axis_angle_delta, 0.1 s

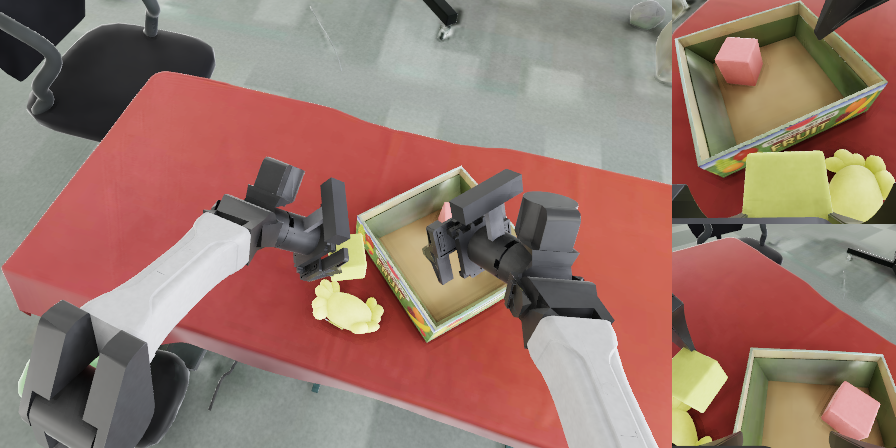R 509 -79 170, 60 61 -52, 73 -68 4, 74. L 468 94 94, 31 -70 -64, -93 -36 -5, 49. Camera 151 2 770, 49 14 -86, 28 -96 0

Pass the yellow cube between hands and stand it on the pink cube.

right position: -4.4 1.7 2.4; rotation: 0.02 -0.25 0.97 16.0
left position: -2.6 -2.8 3.2; rotation: -0.12 -0.06 -0.99 8.6; gripper: 0.6
